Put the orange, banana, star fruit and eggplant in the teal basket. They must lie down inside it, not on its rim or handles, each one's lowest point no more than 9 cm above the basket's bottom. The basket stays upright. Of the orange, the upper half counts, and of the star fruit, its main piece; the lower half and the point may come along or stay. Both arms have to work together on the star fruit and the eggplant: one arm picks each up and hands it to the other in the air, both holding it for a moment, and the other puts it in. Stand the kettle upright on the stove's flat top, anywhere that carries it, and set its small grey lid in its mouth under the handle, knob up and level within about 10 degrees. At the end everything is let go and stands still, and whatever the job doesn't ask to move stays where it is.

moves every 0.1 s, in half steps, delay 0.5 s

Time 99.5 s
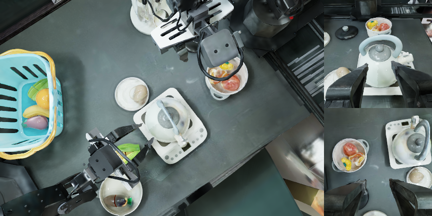C582 R515625293517595475587497548035 L488639252574532559563500422036

L488488489
L488488489
L491488491
L495494494
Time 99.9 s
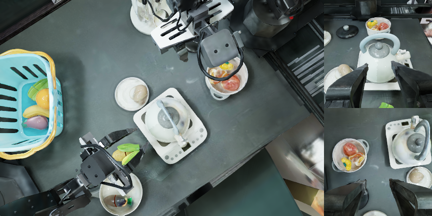C582 R515625293517595475587497548035 L486638250574532559563500422036

L498494496
L500496497
L501494498
L500494500
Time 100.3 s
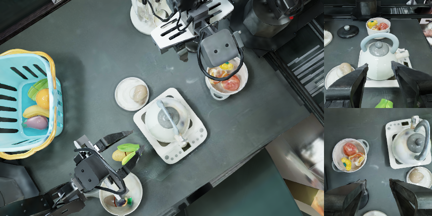C582 R515625293517595475587497548035 L484636248574532559563500422036

L500496500
L500496500
hold
hold
